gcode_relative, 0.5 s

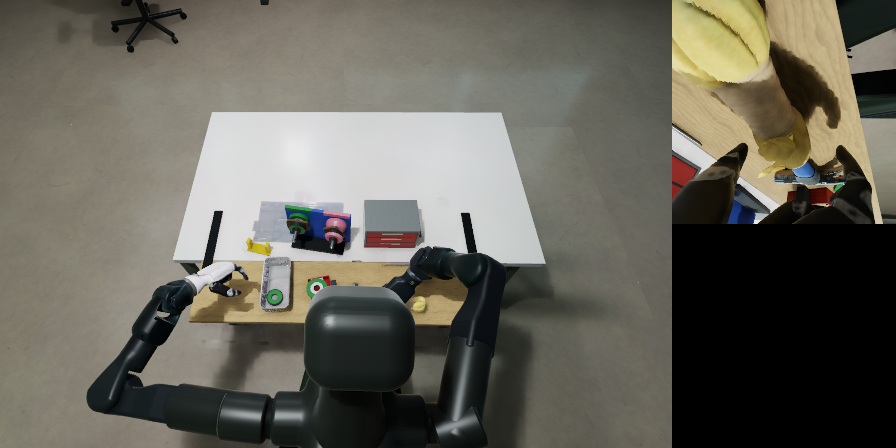R 394 -117 36, 29 34 -89, -90 41 -14, 77, tips 8 76 177, 7 169 187, -5 90 119, -23 94 124, -42 95 121. L 368 326 175, -14 -48 -87, 97 -24 -2, 39, tips -14 106 165, -14 169 173, 1 110 113, 22 112 112, 38 116 113. Camera -89 12 1257, 53 4 -85, 4 -100 -1

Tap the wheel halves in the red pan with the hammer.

T1 G91 G1 X4.1 Y5.6 Z-12.8 A0.2 B0.2 C0.2 S76.0
T2 G91 G1 X0.0 Y0.0 Z0.0 A0.0 B0.0 C0.0 S42.4
